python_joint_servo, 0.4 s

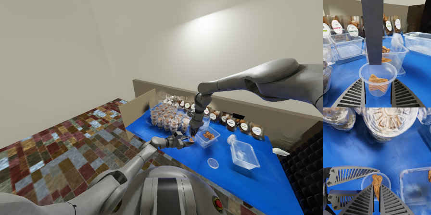R joints 54 -25 -137 -65 133 -61 -10, 536 -226 104, -1 -1 -100, 35 -94 0, 11. L joints 33 3 33 -60 0 -2 -39, 529 -220 45, 34 -88 -34, -93 -36 0, 53. Base. Camera 34 26 693, 84 0 -54, 0 -100 0
right.servo_j([0.940, -0.445, -2.384, -1.132, 2.328, -1.066, -0.175])
right.gripper.move(0.011)
left.servo_j([0.579, 0.057, 0.582, -1.051, 0.008, -0.029, -0.675])
left.gripper.move(0.053)
base.move(0.000, 0.000, 0.000)

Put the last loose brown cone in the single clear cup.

right.servo_j([0.930, -0.435, -2.387, -1.124, 2.328, -1.050, -0.170])
right.gripper.move(0.009)
left.gripper.move(0.052)
